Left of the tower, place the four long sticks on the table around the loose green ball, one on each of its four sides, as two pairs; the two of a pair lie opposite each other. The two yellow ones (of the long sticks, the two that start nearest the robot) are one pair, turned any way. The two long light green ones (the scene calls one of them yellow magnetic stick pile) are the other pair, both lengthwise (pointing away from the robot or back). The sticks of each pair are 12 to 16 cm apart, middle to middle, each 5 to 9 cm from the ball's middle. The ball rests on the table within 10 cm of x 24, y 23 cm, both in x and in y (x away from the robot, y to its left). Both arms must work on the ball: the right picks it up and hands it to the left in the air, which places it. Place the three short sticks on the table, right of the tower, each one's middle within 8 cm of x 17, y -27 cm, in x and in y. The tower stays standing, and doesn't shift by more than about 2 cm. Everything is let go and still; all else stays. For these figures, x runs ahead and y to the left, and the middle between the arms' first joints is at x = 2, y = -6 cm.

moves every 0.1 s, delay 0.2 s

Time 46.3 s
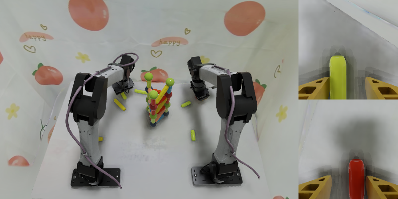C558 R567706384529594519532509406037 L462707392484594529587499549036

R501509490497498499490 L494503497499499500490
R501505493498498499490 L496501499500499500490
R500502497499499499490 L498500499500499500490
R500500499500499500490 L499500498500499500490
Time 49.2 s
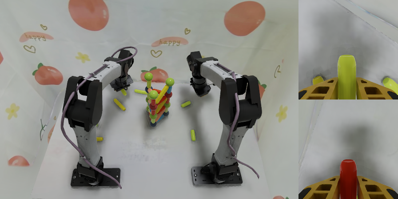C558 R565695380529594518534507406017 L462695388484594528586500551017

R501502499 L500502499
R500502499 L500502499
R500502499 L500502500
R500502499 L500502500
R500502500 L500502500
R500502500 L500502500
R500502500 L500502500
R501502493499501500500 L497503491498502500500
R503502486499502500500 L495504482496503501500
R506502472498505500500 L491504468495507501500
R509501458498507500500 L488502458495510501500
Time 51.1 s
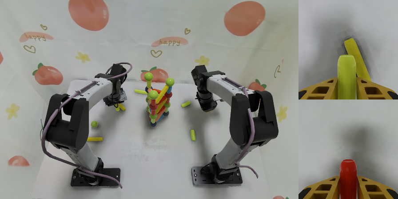C558 R570695356532594511522504403017 L456695365487595528595504532017

R496503459499509501500 L493510468499514497500
R496503454498509501500 L491511463498514498500
R496509454497509500500 L493515465498514498500
R497515454496509500500 L493519467497514498500
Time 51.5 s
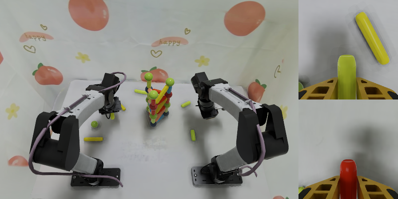C558 R568693346533594512515507401017 L453696354492595530598502521017

R499520452494510499500 L493524466496514498500
R500517460495509499500 L495521472496512498500
R502520469494508499500 L499521481497509498500
R504523474494506499500 L501520489498507497500
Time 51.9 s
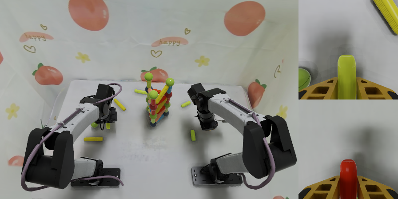C558 R567696333535594506508503400017 L450700344495596529600503509017

R505525476493505499500 L500521490498505497500
R504524478492504499500 L500521490497505498500
R503521480492503499500 L500520490496504498500
R502516483494502500500 L500518489496503498500
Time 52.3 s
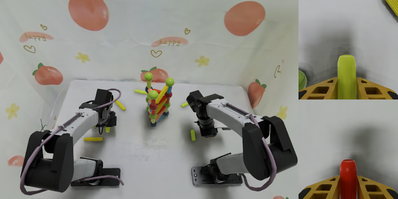C558 R568701327537593500503499400017 L449704343497595531600502504017

R500514489497502501500 L500515492497502498500
R499513493 L501513495499502498500
R499514494499501502500 L501512498499501497500
R499514494 L501513496499501498500
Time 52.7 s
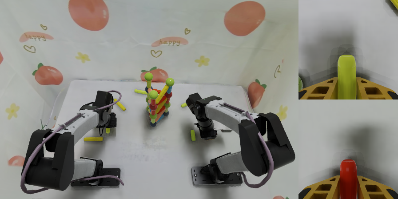C558 R568703326537593498501498400017 L450705343498595532600502502017

R499514493499501502500 L501513496499501498500
R499514492 L500513495498501498500
R500512490497501501500 L500513493497501498500
R501510489496501501500 L500513491496501498500
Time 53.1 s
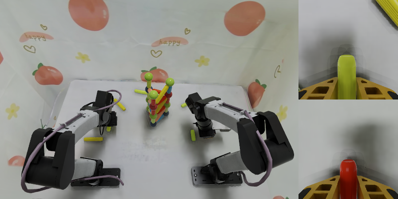C558 R567705329536593502501502400017 L450706346498593536600501502017

R501510488496500501500 L500512491496501498500
R501509488496500501500 L500512490496501498500
R501509488496500501500 L500511491496501498500
R501509488496500501500 L500509492497501498500
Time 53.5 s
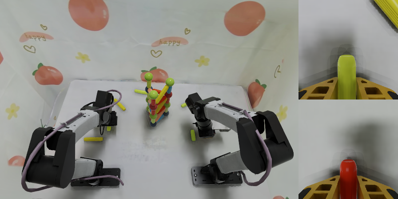C558 R567706329536593502501502400017 L450706346498593535600501502017

R500507491497500501500 L500505496
R500504495 L500503498
R500502497
R500501498
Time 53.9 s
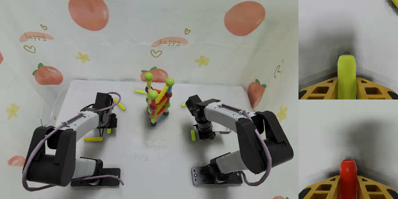C558 R567707326535594500501500400017 L450709344500594533600499501017

hold
hold
hold
R500500500500500500521 L499500500500500501521
R500500501500500500521 L499500500500500501521
